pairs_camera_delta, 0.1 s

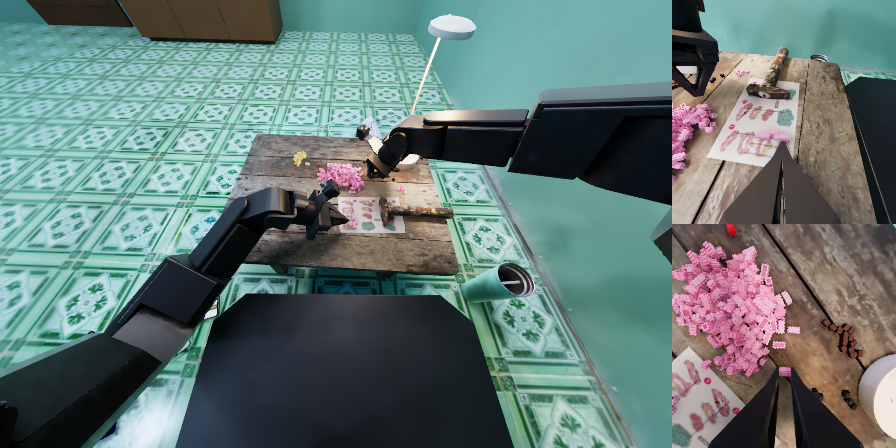R 109 -152 570, -28 27 92, 64 -66 39, 13. L 20 -8 469, 85 16 50, 14 85 -51, 0. Base. Camera 439, 1 -50 -86

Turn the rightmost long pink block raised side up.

R: position x=+2 y=+3 z=-2 rotation rx=+4.4 ry=-5.8 rz=+2.0 grip=-5 | L: position x=+0 y=+0 z=+0 rotation rx=-0.1 ry=+0.0 rz=+0.0 | base forward=+0 left=+0 turn_left=+0.0
